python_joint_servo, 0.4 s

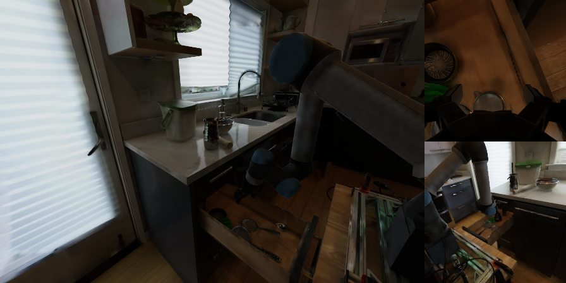R joints -191 -31 122 -199 -93 10, 537 16 -198, 28 -11 -95, -37 -93 0, 85. Camera 231 582 351, 63 -69 -36, -74 -67 -2
arm.servo_j([-3.339, -0.539, 2.133, -3.464, -1.628, 0.174])
arm.gripper.move(0.085)

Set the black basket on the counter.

arm.servo_j([-3.252, -0.308, 1.883, -3.625, -1.514, 0.092])
